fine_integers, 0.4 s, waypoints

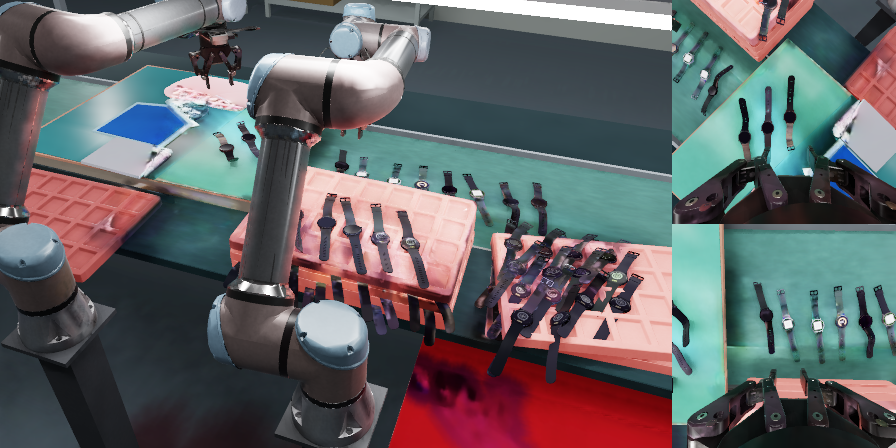R 710 -103 191, -14 0 -99, 0 -100 0, 41. L 736 298 258, 0 0 -100, -67 75 0, 60. Camera -601 -525 940, 75 27 -61, 34 -94 0
70993,-10264,19062,31308,45,-2234,4060,73622,29835,25835,-11181,29339,-43,5974

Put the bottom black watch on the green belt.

68729,-14775,26221,31406,-1005,-83,4052,73638,29835,25850,-11178,29332,-49,5984
